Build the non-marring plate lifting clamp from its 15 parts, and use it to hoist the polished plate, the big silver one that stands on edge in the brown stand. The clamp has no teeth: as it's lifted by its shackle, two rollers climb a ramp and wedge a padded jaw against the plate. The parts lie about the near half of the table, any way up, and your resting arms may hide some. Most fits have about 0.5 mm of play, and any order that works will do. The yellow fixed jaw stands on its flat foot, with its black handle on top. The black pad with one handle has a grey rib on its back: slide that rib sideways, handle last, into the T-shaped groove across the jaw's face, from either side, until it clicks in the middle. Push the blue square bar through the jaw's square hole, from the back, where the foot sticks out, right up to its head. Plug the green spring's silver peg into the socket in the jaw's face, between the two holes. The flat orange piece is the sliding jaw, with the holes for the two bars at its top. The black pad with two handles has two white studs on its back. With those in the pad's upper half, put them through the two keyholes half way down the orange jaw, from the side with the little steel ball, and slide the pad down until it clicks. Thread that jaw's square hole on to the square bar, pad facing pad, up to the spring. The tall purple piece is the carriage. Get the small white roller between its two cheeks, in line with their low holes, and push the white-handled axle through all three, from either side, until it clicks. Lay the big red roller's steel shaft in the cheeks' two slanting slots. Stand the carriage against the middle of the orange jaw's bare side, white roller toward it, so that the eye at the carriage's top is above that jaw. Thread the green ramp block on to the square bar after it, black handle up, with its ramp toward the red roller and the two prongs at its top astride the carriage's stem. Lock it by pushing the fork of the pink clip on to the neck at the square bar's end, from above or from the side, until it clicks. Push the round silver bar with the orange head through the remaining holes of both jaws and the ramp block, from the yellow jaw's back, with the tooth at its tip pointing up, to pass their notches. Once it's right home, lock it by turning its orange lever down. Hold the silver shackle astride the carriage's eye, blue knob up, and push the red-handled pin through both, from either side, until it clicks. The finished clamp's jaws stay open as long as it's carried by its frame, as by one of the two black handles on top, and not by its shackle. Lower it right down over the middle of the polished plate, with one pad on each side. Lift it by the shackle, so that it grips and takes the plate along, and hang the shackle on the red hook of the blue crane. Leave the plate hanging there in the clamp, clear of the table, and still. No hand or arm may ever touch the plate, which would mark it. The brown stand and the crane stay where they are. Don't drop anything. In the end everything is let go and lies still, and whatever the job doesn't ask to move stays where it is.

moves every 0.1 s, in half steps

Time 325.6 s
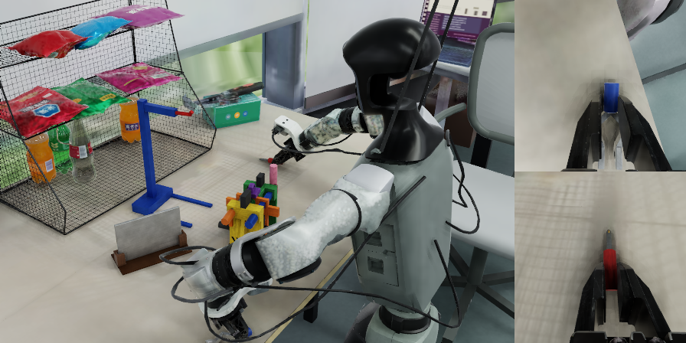C529 R514676575435568534549504587013e569623529 L496675421527593524558504419014e510606392

hold
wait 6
R501476496 L500476500500498498490
R499452490498498502490 L500452502
R491444462487492508490 L502448516514492490490
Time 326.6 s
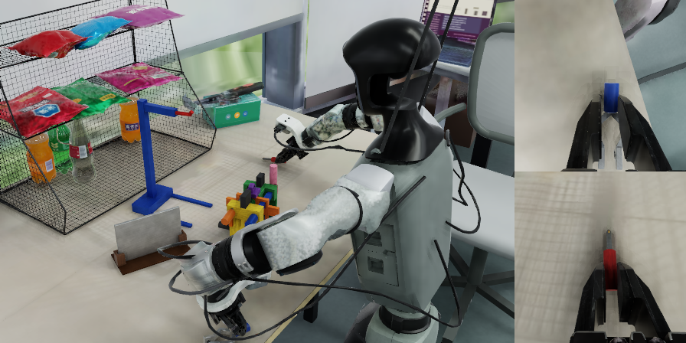C529 R517674574437571532549504587013e572620530 L495671421527593524559503420014e511604392

R480442442477488517490 L504460529523488483490
R473454439477488519490 L502474527525488483490
R474458433472490522490 L502474529525486481490
R472454429468492526490 L501472533530482478490
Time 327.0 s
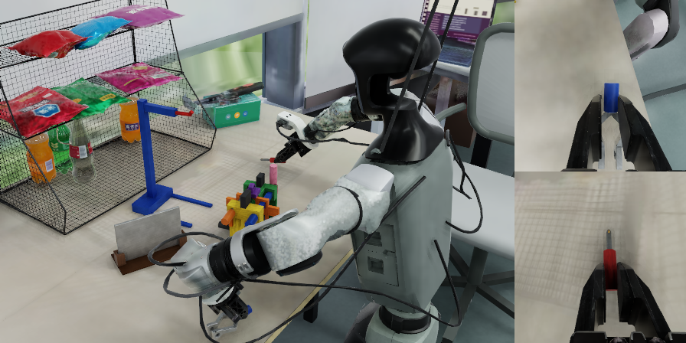C529 R515669563431570517543521588013e578616531 L496666425534586539565508425014e511604392

R475458452476494523490 L500480524523486483490
R479458450476496525490 L500476526523486483490
R484456445472498528490 L502472531527484480490
R488450430465498533490e548508493 L504464543534482477490
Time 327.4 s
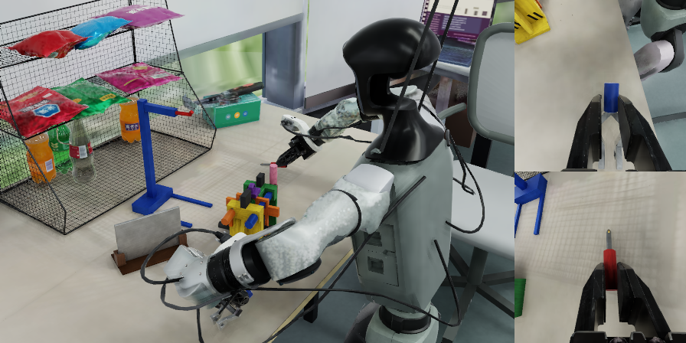C529 R516667552425566503539541582013e584616530 L496662430539574554573511432014e510607391

R491446428464500537490e550512489 L503460545536482477490
R496440431468502540490 L505454551538484477490
R492428432469504542490 L506450555540484476490
R501432436471506542490 L510444558540486478490
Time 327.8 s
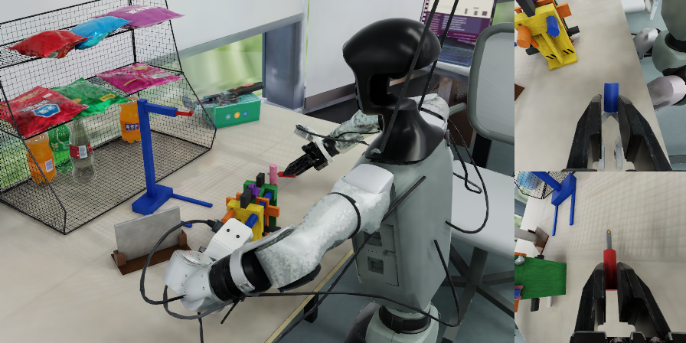C529 R520665537416554490534565568013e595619527 L497655439542555572580514442014e510610391

R507436438472508540490 L510440558539488480490
R497436465487506534490 L506456541528492486490
R501438464487506532490 L503454545528492486490
R514450458483506532490 L506448552530492486490
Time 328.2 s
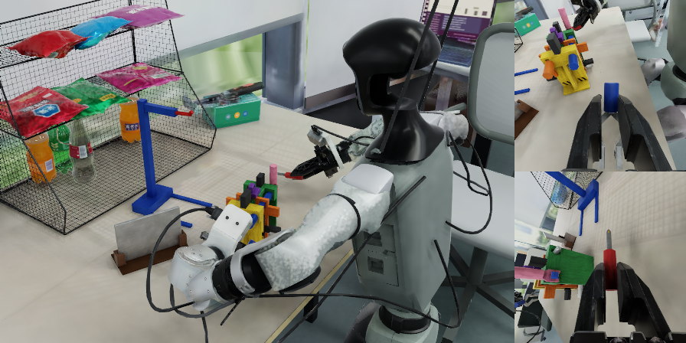C529 R524660528409539487526579555013e604625520 L499648446543537582584516449014e510611391

R516460458484506528490 L507452548528494488490
R514454458486506528490 L509450548528496488490
R522458449484508528490e543530440 L508444554530496486490
R521464451482508526490e540534435 L509446550528496486490
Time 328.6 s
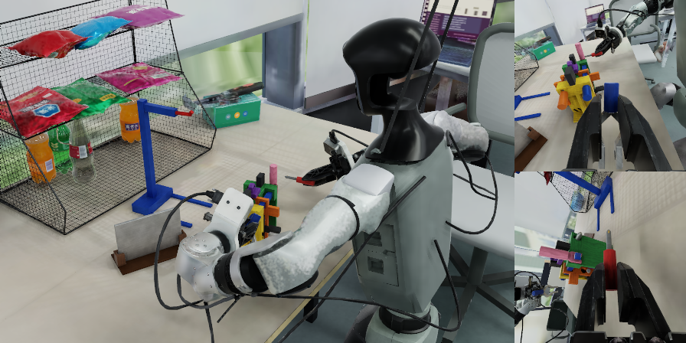C529 R529657518404524488518589541013e613629511 L500640455543520588587518453014e509613392

R520462448486504524490 L509446550528496486490
R521466438487502522490 L508446554528498486490
R524468433482504524490 L510444556530500488490
R509466428483502520490 L508446554528500486490
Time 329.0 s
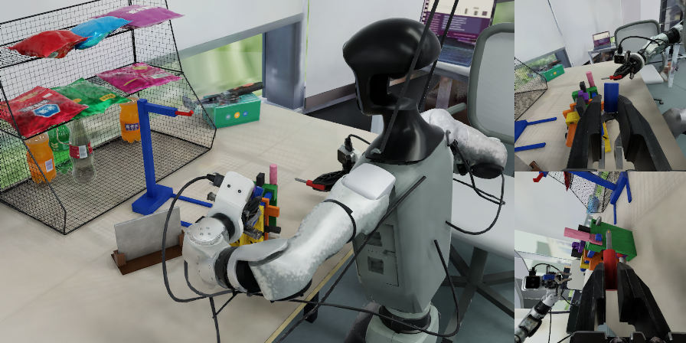C529 R533653508401512489508595530013e618632500 L502632464543501590588519457014e508617394

R495468422484498516490e511520441 L508448552526500486490
R488466415484498514490e505522440 L508448554527500484490
R492478442489498508490 L505464537518500490490
R477478450493494503490 L504468539518500487490
